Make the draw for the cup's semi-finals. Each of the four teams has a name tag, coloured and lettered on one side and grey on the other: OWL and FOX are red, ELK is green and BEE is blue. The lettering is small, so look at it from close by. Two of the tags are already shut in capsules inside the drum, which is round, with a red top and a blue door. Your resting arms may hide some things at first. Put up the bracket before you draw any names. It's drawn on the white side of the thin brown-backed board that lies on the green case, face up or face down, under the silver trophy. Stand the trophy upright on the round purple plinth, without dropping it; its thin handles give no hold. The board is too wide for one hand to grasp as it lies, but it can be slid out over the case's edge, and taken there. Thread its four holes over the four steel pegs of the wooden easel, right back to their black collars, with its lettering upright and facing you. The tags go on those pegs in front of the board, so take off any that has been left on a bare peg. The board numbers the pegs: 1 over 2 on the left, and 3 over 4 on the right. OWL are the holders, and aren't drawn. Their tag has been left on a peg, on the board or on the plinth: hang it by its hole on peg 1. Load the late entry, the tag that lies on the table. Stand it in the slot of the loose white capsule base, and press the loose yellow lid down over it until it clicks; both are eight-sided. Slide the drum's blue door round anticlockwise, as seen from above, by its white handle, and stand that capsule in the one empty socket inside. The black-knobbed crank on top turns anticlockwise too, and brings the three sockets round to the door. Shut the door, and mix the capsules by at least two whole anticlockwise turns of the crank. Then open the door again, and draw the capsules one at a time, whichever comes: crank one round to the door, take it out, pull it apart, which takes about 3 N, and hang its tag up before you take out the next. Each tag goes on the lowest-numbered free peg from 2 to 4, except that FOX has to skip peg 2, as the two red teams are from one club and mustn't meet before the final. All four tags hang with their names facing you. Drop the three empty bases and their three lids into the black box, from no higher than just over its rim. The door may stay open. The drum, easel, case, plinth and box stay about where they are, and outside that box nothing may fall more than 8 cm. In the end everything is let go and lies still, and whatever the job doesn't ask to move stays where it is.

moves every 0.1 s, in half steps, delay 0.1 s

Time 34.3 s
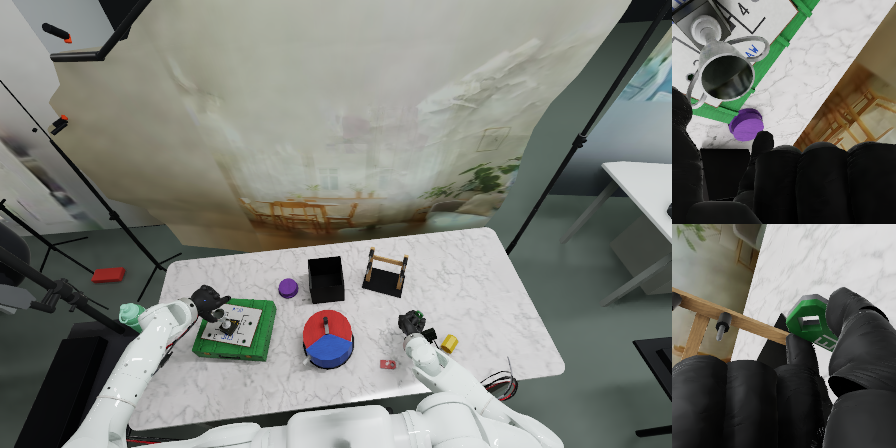C551 R572792376561558553570491429027e613734268 L390755369500600500524500597062e373693258

R493502511505474472490
R495500512507474473490
R495502512505474472490
R495504512505476474490
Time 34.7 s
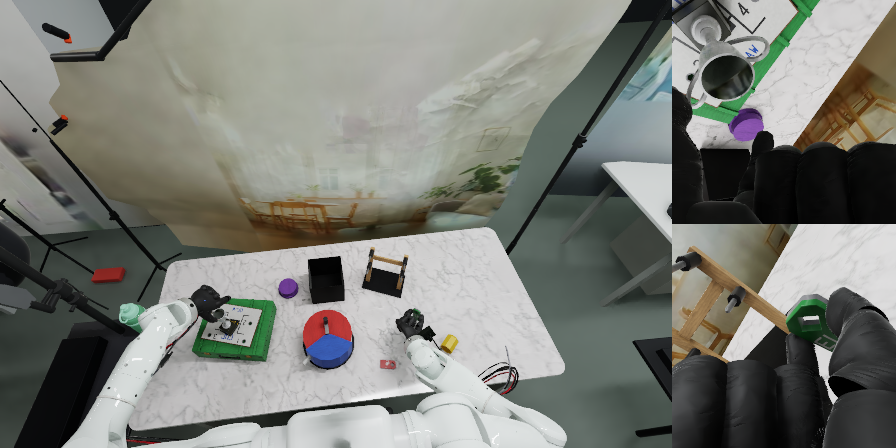C551 R570792378560542569580478444027e615731272 L390755369500600500524500597062e373693258

R499508510504482480490
R499514506503488488490
R500514504503492490490
R500512504501494492490e502494516
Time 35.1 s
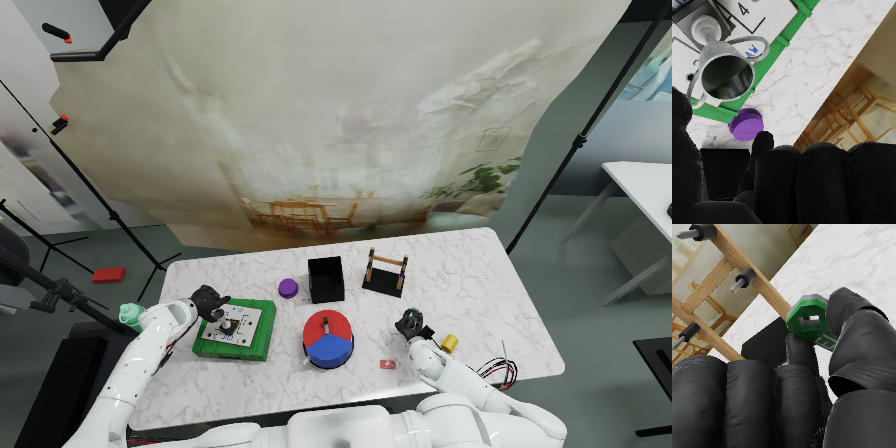C551 R569794379557534575582471451027e616729274 L390755369500600500524500597062e373693258

R498506502e505492515
hold
hold
hold
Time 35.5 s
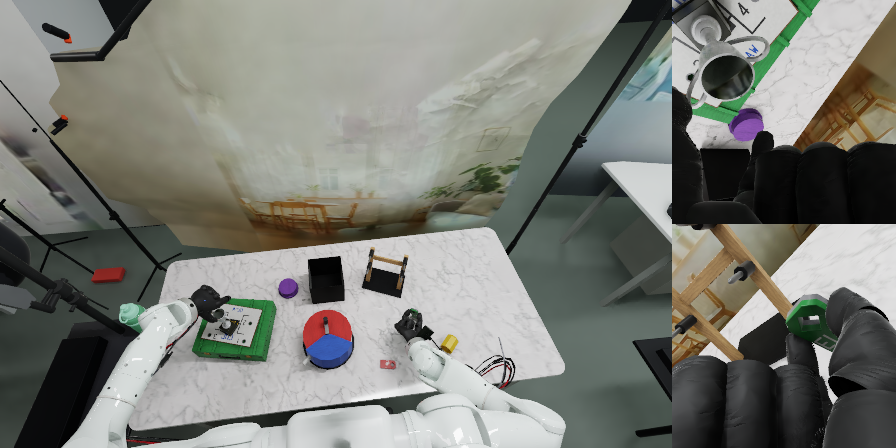C551 R569795380556532576582468453027e616729276 L390755369500600500524500597062e373694258

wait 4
R490500501 L496518502500496500500
R480500502 L492534501500492500500
R478500500 L492534499500492500500
R478500500 L494528499
R480500500 L496526500
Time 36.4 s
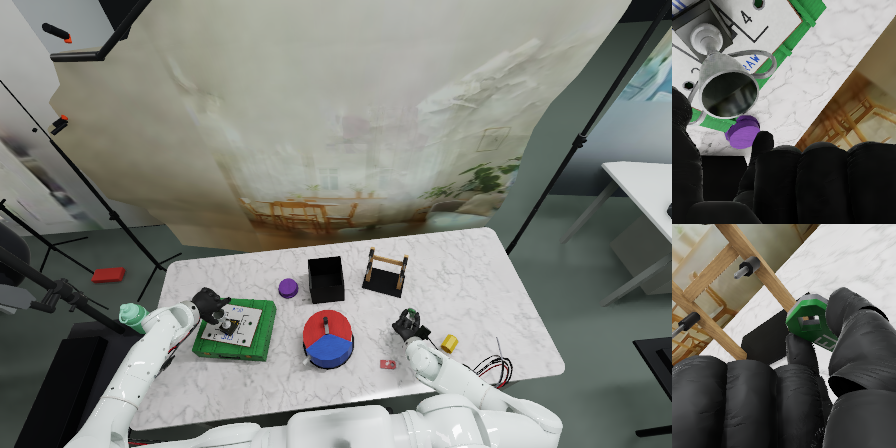C551 R566795380556532576582468453027e615731277 L389760369500600500520500598062e373695258

R480500500e498502516 L498524500
R486500499e502496518 L498514500500498502500
R492498499 L498512502
L500512502
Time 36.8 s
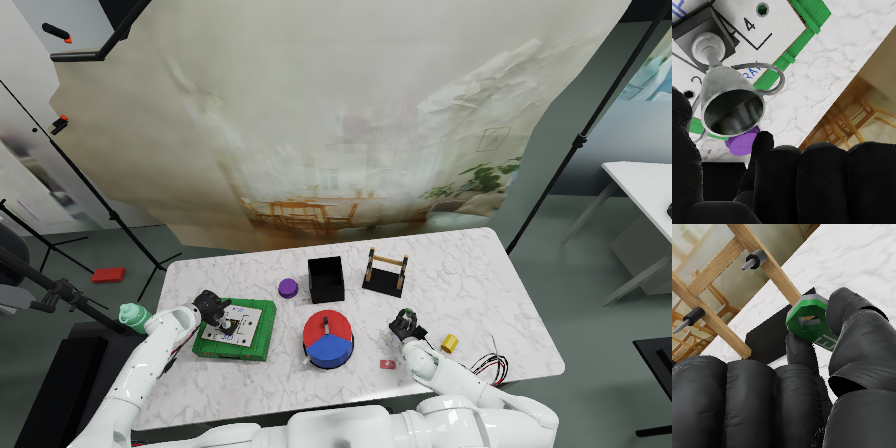C551 R563795380556532576582469453027e615731279 L389764369500600500519500598062e373697258

L500516500
L498516500
L498512500
L500506500500500500460
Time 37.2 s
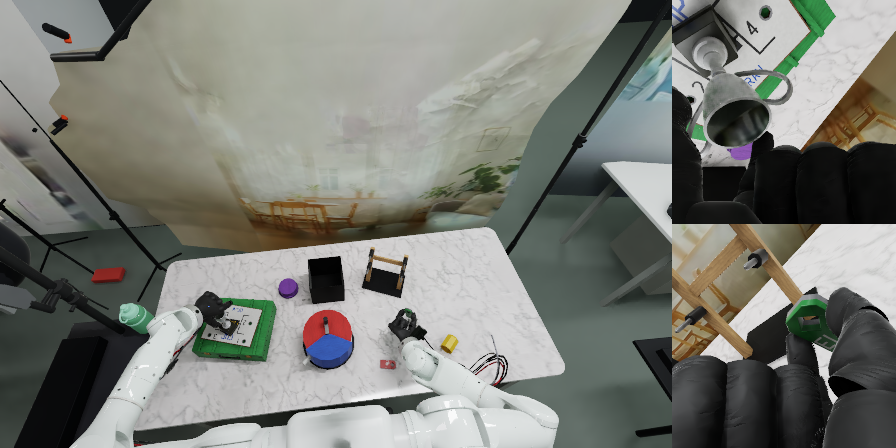C551 R563795380556532576582469453027e615731279 L389767369500600500519500598062e373699259

Re503494508 L498502502500500500460
Re503494508 L498500502500500500460
L498500500500500500468
L498500500500500500468
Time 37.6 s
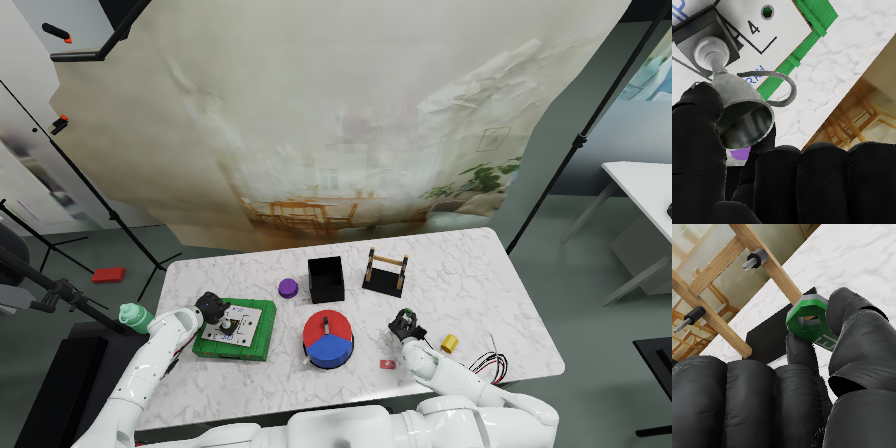C551 R563795380556532576582468453027e615730280 L389767369500600500519500598036e373700259

L498500500500500502468
hold
hold
hold
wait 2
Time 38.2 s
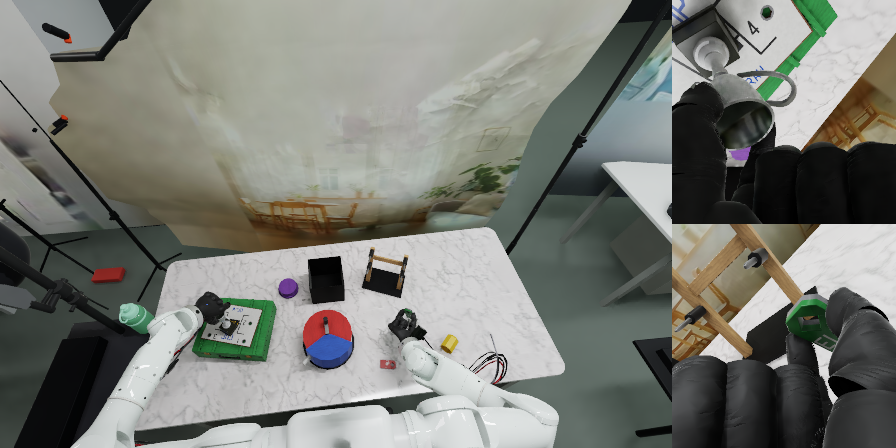C551 R563795380556532576582469453027e615730280 L389767369500600500519500598036e373699259

R508502501500502502490 L500486500
R514504499500504504490 L500474500
R522506498498504504490 L502464502
R524508497496504504490 L502462504
R520506498498504502490 L523470527508500497490
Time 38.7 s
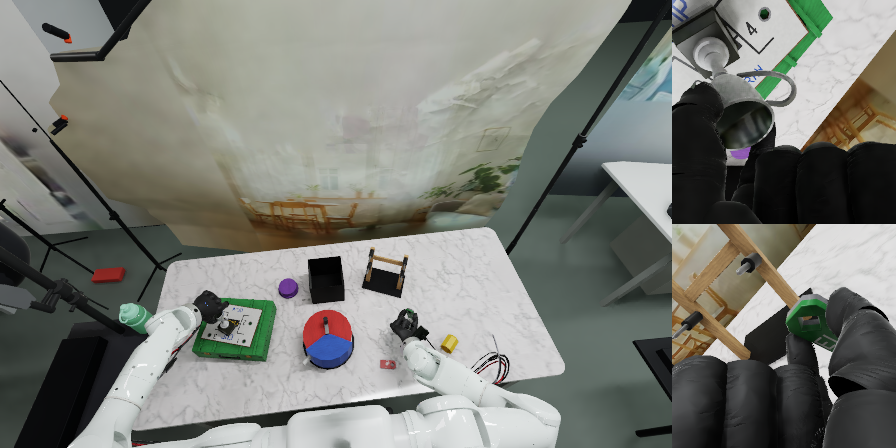C551 R565796380556535575582471451027e616729279 L389764368499600499519501598036e373698259

R516506498498504502490 L543478547512500497490
R516506498 L557482554513502493490
R512510499 L558480556513502493490
R504514500 L556480558513502495490
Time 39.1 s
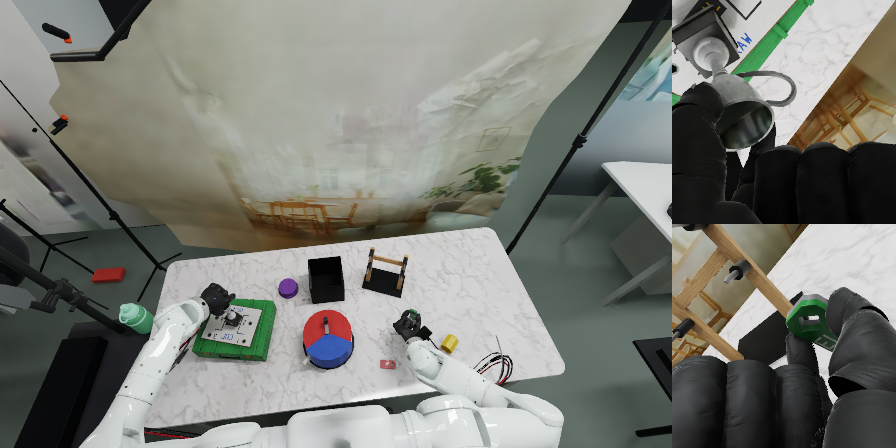C551 R569797379558536573582471450027e616728279 L397760377500600506519494598036e375709263

R500516500 L555484554511502495490
R498516500 L553488556504502496490
R500516500 L552494558
R498514500 L554492558
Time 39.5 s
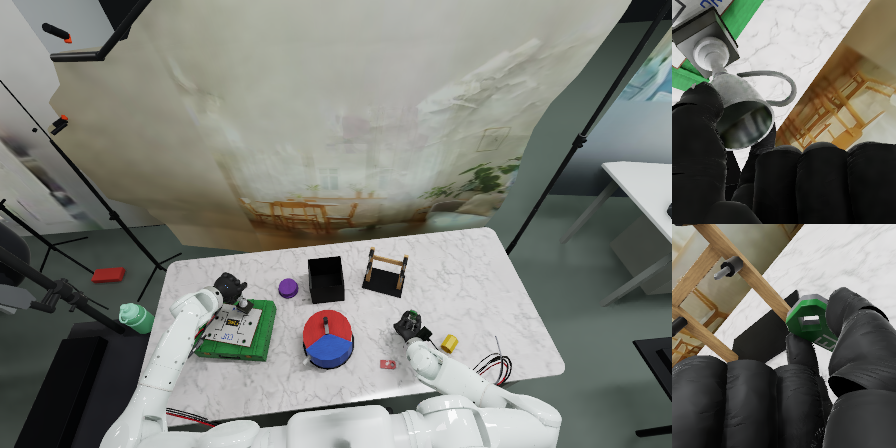C551 R569799379558536573582471450027e616730279 L405759386501600508519492598036e379719271

R496510502502502502490 L552496558498502496490
R494508501502502504490 L552500558492502497490
R494506503503500506490 L550502558492502497490
R500506500507500513490 L552504558494500499490
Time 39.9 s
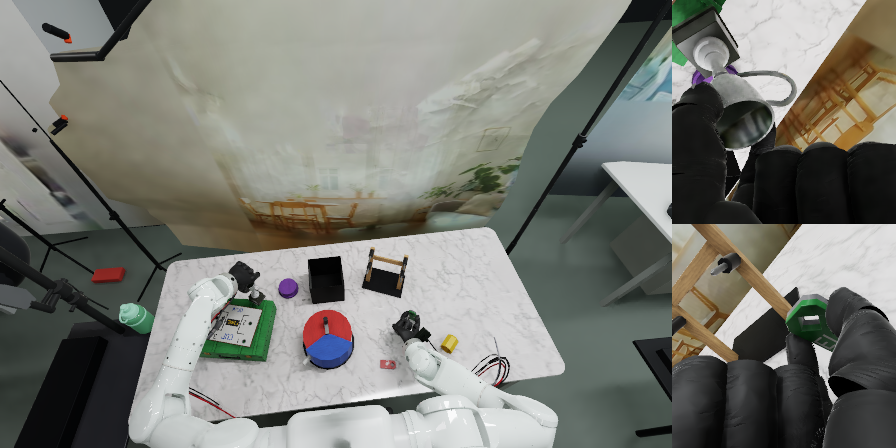C551 R568800380557537573582474449027e614731279 L415761397502600504520495598036e387727285

R504508496510500517490 L551510556
R509510493510500517490 L553512552496502500490
R511512493508500517490 L549518547
R511512493510502517490 L551522550
